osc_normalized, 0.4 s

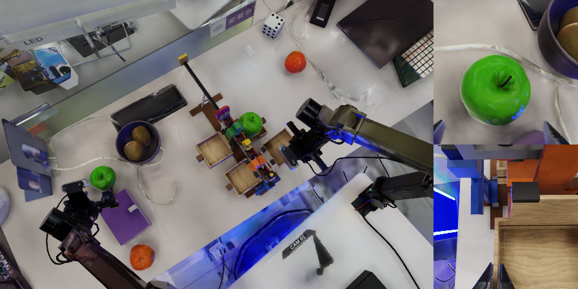R 268 -142 130, 0 47 -88, 99 -10 -5, 3. L 570 380 84, 55 -43 -71, -45 -87 18, 83. Camera 277 158 1062, 17 -16 -97, -63 -77 1

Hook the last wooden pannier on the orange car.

[0.000, 0.044, -0.007, 0.000, 0.000, 0.000, 1.00, 0.000, 0.000, 0.000, 0.000, 0.000, 0.000, -0.98]
